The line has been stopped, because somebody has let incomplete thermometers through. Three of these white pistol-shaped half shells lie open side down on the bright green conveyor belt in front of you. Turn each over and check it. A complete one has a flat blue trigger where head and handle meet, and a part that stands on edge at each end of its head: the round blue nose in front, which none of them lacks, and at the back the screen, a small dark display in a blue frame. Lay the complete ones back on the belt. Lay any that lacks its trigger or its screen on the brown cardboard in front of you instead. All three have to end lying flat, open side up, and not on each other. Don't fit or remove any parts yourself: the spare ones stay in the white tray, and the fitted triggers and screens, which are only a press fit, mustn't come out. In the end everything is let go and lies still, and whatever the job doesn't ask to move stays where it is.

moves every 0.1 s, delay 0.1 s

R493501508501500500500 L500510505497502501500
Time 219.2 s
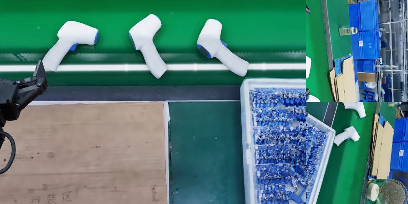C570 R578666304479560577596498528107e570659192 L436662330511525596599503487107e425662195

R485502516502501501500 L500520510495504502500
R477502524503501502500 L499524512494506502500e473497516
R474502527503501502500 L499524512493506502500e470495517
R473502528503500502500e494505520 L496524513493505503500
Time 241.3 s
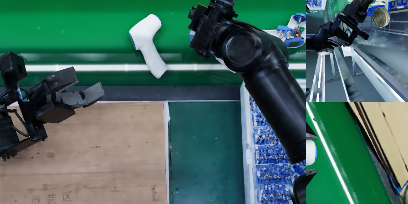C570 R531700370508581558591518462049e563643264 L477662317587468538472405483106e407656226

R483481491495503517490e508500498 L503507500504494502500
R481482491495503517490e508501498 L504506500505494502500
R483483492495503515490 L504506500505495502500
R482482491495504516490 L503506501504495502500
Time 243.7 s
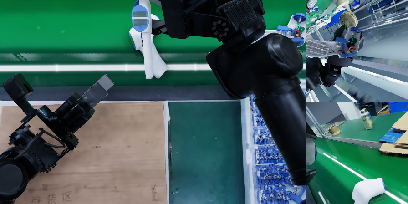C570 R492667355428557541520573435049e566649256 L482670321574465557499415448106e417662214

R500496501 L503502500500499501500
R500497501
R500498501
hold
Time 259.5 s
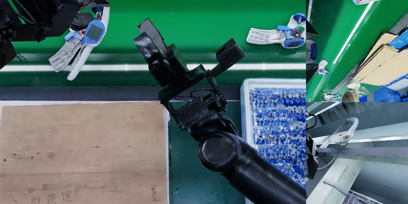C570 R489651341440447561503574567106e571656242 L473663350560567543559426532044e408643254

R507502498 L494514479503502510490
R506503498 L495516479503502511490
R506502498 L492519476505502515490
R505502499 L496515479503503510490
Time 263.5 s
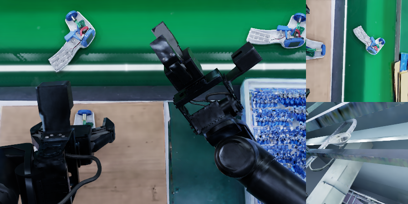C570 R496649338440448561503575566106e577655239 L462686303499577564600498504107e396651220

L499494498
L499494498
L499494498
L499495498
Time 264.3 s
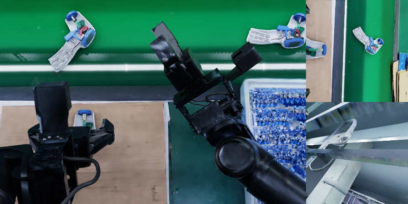C570 R496649338440448561503575566106e577655239 L462682302499577564600498504107e396651220

hold
hold
hold
hold
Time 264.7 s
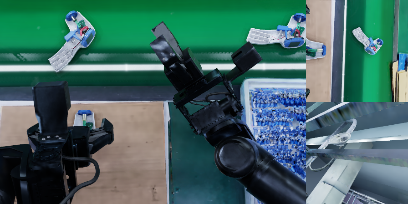C570 R496649338440448561503575566106e577655239 L462682302499576565600498504107e396650220

hold
hold
hold
hold
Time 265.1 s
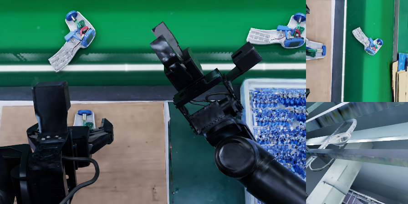C570 R496649338440448561503575566106e577655239 L462682302499576565600498504107e395650220

hold
hold
hold
hold
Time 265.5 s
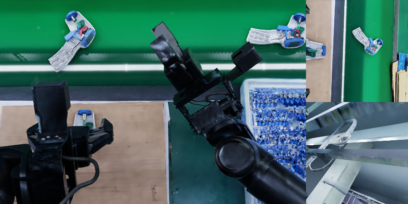C570 R496649338440448561503575566106e577655239 L462682302499576565600498504107e395650220

done
